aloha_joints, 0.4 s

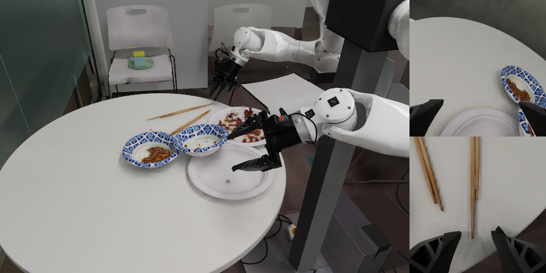R joints -116 -71 125 -113 -17 47 60, 329 -391 33, 56 14 -82, 24 -97 0, 29. L joints 103 -33 -73 -135 -85 11 40, 424 154 179, 83 -26 -50, -4 -91 41, 72. Camera 643 754 687, -19 -79 -59, -97 23 0
[1.803, -0.575, -1.267, -2.353, -1.487, 0.195, 0.695, 1.00, -2.016, -1.240, 2.178, -1.968, -0.300, 0.821, 1.053, 0.40]

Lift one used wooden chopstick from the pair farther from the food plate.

[1.803, -0.575, -1.267, -2.353, -1.487, 0.195, 0.695, 1.00, -1.988, -1.239, 2.152, -1.955, -0.311, 0.831, 1.039, 0.38]
